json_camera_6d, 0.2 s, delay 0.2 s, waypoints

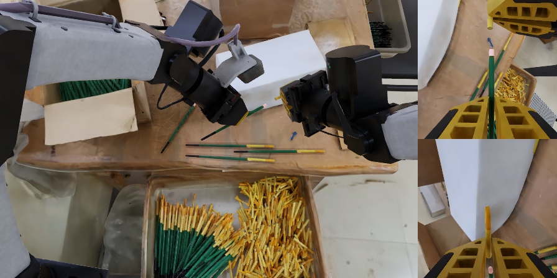R 155 -85 613, -37 -30 88, 34 84 42, 4. L 60 -48 601, 68 37 64, 40 54 -74, 4. Camera 651, -7 -41 -91
{"right": {"position": [0.155, -0.085, 0.613], "rotation": [0.866, -0.456, 0.206, 0.341, 0.839, 0.423], "gripper": 0.004}, "left": {"position": [0.060, -0.048, 0.601], "rotation": [0.621, -0.752, -0.221, 0.397, 0.545, -0.739], "gripper": 0.004}}

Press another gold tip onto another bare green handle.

{"right": {"position": [0.156, -0.083, 0.613], "rotation": [0.866, -0.456, 0.206, 0.341, 0.839, 0.423], "gripper": 0.000}, "left": {"position": [0.060, -0.049, 0.601], "rotation": [0.622, -0.750, -0.223, 0.396, 0.547, -0.738], "gripper": 0.000}}
